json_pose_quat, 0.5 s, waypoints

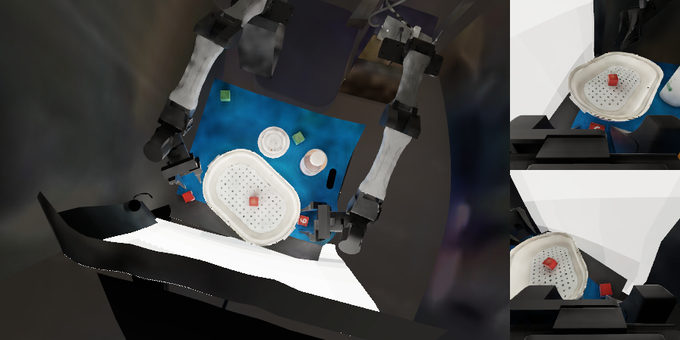R 611 -255 69, 65 56 -52, 65 -76 -1, 45. L 607 97 22, 29 -85 -44, -94 -33 1, 60. Camera 660 -36 1505, -10 -4 -99, -34 94 0
{"right": {"position": [0.611, -0.255, 0.069], "rotation": [0.175, -0.818, -0.299, -0.460], "gripper": 0.045}, "left": {"position": [0.607, 0.097, 0.022], "rotation": [0.309, 0.695, -0.488, 0.428], "gripper": 0.060}}

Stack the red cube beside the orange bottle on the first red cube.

{"right": {"position": [0.612, -0.253, 0.076], "rotation": [0.177, -0.812, -0.301, -0.467], "gripper": 0.046}, "left": {"position": [0.607, 0.097, 0.021], "rotation": [0.311, 0.695, -0.487, 0.428]}}
